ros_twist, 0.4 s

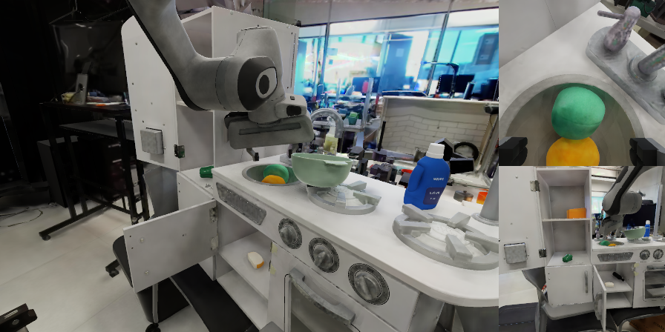R 764 21 315, 34 -1 -94, 46 -87 17, 77. Camera 245 -278 484, 77 55 -32, 59 -81 3

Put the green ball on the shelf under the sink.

twist: {linear: {x: -0.002, y: 0.000, z: 0.001}, angular: {x: -0.01, y: 0.00, z: 0.00}}
gripper: {position: 0.078}
